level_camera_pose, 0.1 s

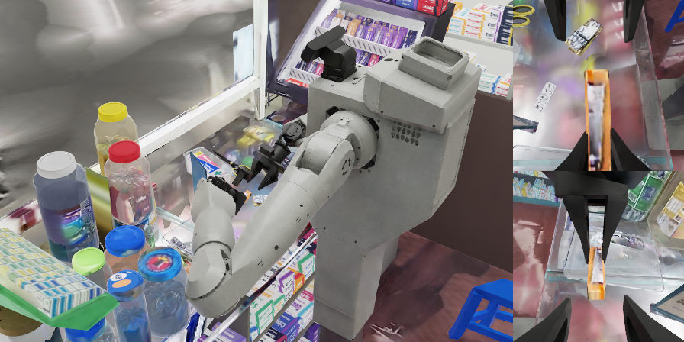R -5 1091 1525, -60 48 -64, -78 -18 60, 42. L -57 1125 1465, 32 71 63, 78 18 -60, 16. Camera 1275, 0 56 83, 100 0 0
R499773631440548436422482560042 L486781616532571563578518440016

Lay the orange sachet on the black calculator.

R496777628442549435420484558044 L486781616532571563578518440000
